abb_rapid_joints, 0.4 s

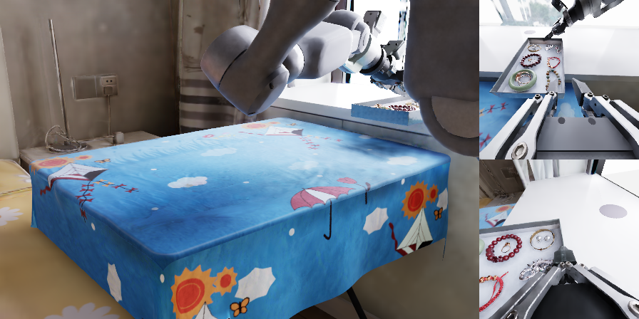R joints -73 -13 -28 89 108 32 -13, 384 -629 103, 80 -1 -61, -3 -100 -1, 2. L joints 23 -83 43 -94 -27 33 22, 302 -333 155, -3 -87 -49, -100 2 2, 28. Camera -334 725 340, 74 -61 -29, -64 -77 0
T_ROB_R: MoveAbsJ [-72.7,-13.4,-27.9,89.3,107.6,31.7,-13.4], vmax, fine, tool0;
T_ROB_R: g_MoveTo 2.2;
T_ROB_L: MoveAbsJ [23.1,-82.7,42.8,-93.7,-27.0,33.5,22.5], vmax, fine, tool0;
T_ROB_L: g_MoveTo 28.0;

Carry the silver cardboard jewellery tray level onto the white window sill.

T_ROB_R: MoveAbsJ [-72.0,-10.1,-28.4,75.7,111.4,28.1,-24.0], vmax, fine, tool0;
T_ROB_R: g_MoveTo 0.0;
T_ROB_L: MoveAbsJ [21.5,-71.9,42.2,-103.3,-31.2,33.3,23.3], vmax, fine, tool0;
T_ROB_L: g_MoveTo 27.8;
